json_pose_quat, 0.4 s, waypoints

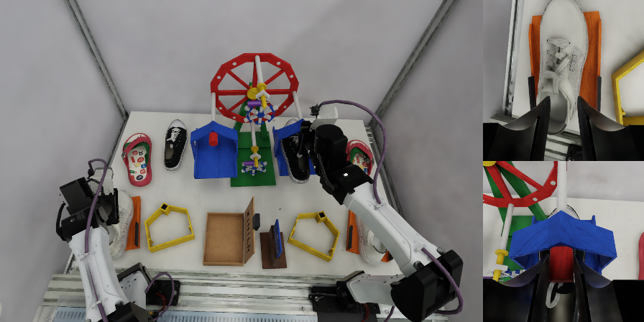R 407 -161 308, 96 9 -27, 9 -100 0, 26. L 192 429 153, 58 24 -78, 20 -97 -15, 28. Camera -127 33 931, 57 0 -82, 3 -100 3
{"right": {"position": [0.407, -0.161, 0.308], "rotation": [0.027, -0.795, -0.036, -0.605], "gripper": 0.026}, "left": {"position": [0.192, 0.429, 0.153], "rotation": [0.102, -0.940, -0.070, -0.318], "gripper": 0.028}}

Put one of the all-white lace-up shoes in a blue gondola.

{"right": {"gripper": 0.000}, "left": {"position": [0.116, 0.447, 0.151], "rotation": [0.100, -0.945, -0.103, -0.294]}}
